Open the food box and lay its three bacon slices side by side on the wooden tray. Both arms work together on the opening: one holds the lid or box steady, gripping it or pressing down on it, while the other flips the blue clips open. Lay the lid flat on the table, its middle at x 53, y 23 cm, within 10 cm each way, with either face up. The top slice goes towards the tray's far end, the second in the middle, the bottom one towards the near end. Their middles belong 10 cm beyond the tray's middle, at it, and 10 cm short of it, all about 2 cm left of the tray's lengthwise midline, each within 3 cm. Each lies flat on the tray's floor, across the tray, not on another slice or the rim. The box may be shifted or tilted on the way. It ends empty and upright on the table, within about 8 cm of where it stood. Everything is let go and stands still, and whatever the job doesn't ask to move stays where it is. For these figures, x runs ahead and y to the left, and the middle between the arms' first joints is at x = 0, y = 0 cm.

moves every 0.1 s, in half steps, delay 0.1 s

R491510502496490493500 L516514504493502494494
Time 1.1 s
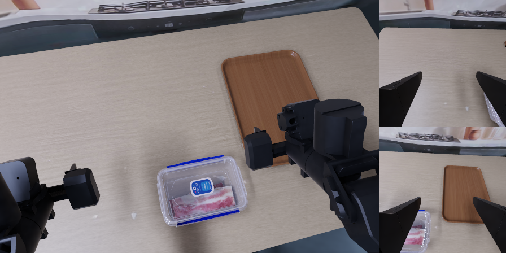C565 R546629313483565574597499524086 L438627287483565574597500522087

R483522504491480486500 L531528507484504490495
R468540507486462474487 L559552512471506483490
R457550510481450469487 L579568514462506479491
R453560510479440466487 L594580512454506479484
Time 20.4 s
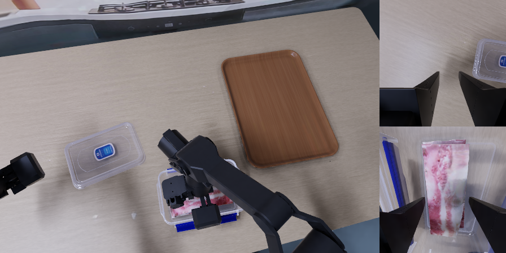C565 R509689289504599491478510597073 L401661287483595526583500556030

R500494508516500504500
R499496506510500502495
R500500502504500501495
R500500500500500500492
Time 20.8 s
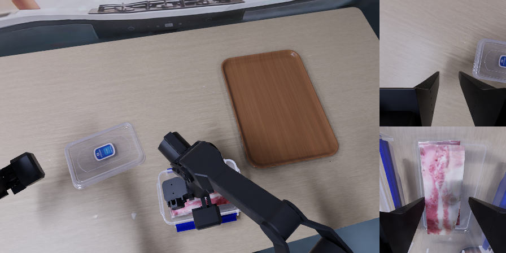C565 R509689290503600498478503597067 L401661287483595526583500556030

R500498500500500500492
R500498500500500500492
R500500500500500500492
R500500502500500500492
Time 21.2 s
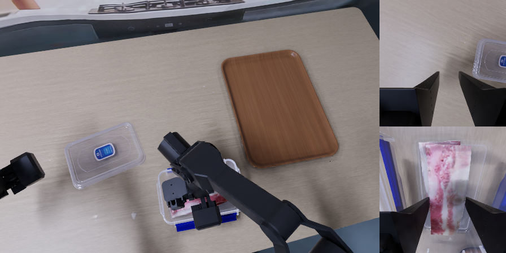C565 R509689290503600498478503597056 L401661287483595526583500556030

R502500500500500498492
R500500500500500500492
R500500500500500500495
R502500500500502500495
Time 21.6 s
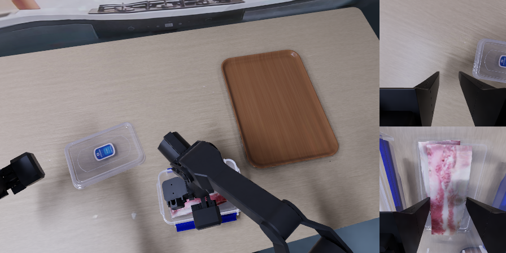C565 R509689290503600498478503597054 L401661287483595526583500556030

R500478500500500500506
R500456500
R500428502
R500412500
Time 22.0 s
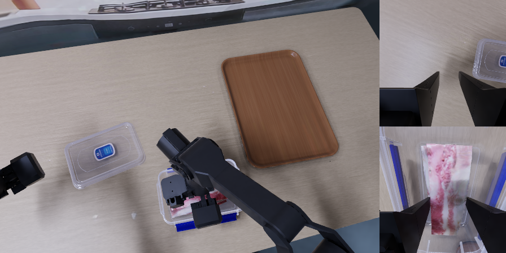C565 R508681290503600498478503597054 L401661287483595526583500556030

R500428498
R502450499
R500478500
R500490500
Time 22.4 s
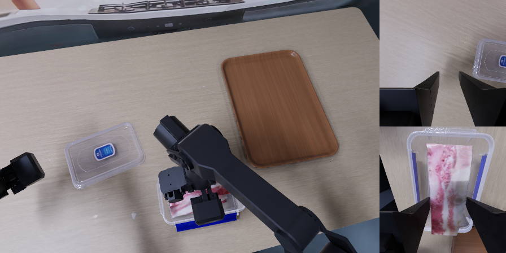C565 R509671290503600498478503597054 L401661287483595526583500556030

hold
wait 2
R508496518504500501500
R520490536508502502500
R537488568514502503500
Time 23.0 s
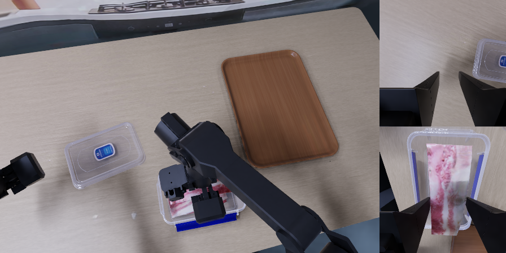C565 R509669292502600499478502598054 L401661287483595526583500556030

R549490591518500502500
R560494613522500503500
R566498622524500503500
R569500627525500506500
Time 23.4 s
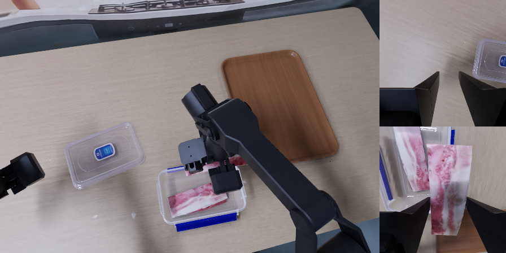C565 R520668311500599511479489597054 L401661287483595526583500556030

R571502627525500506500
R569506627525500506500
R568510625524500503500
R570516623524500503500
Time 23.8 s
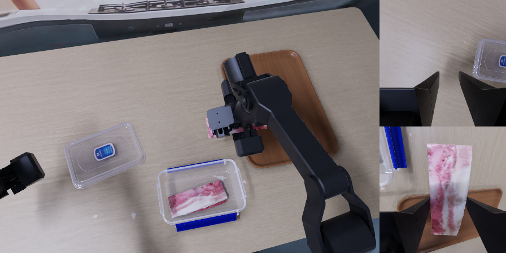C565 R534670336496596528480472594054 L401661287483595526583500556030

R568520623524498503500
R570522621523500505500
R570524621525500506500
R562524605521500505500
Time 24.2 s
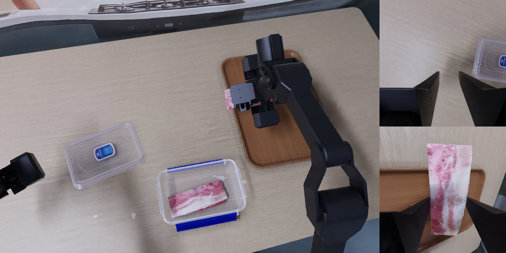C565 R550675364492589545481455587054 L401661287483595526583500556030

R552522592519500505500
R536522568514500503500
R525524553510500502500
R514524536
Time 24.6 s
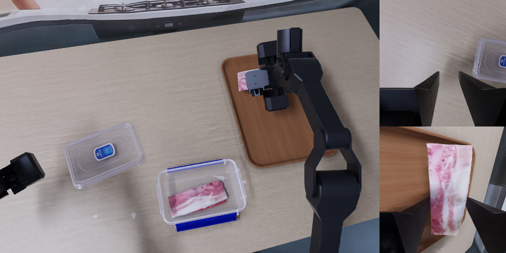C565 R558680377490584553483446582054 L401661287483595526583500556030

R510526529
R507522522
R504522517
R502512509
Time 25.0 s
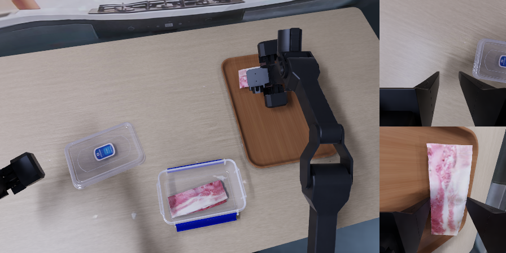C565 R560686383490584554483445582054 L401661287483595526583500556030

R501504502
hold
hold
hold
R500500500500500500514
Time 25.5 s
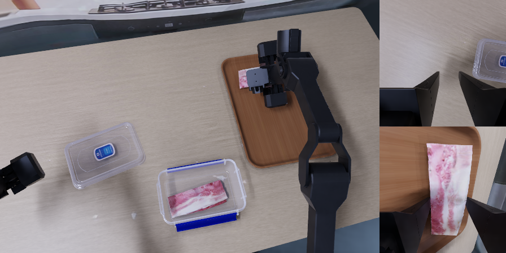C565 R560686383490584554483445582054 L401661287483595526583500556030

R500498500500500500513
R500498500500500498508
hold
hold
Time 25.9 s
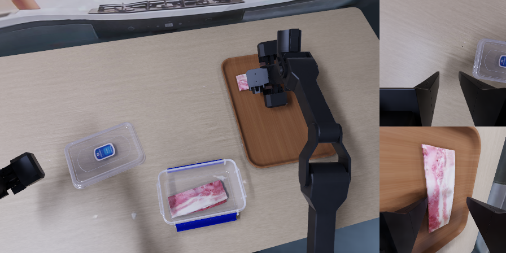C565 R560686383490584554483445582065 L401661287483595526583500556030

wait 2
R501480488
R498458475
R483448441494500499500
R463450411484500498500
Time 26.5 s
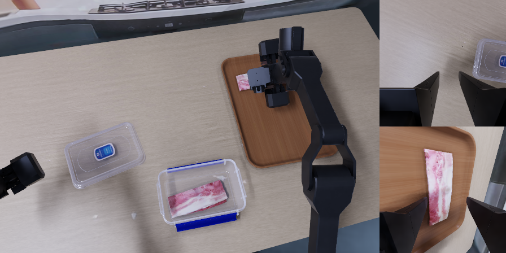C565 R559681380490584553482446582065 L401661287483595526583500556030

R442466388476498497500
R434476380474500496500
R430488377473500494500
R430486377473500494500
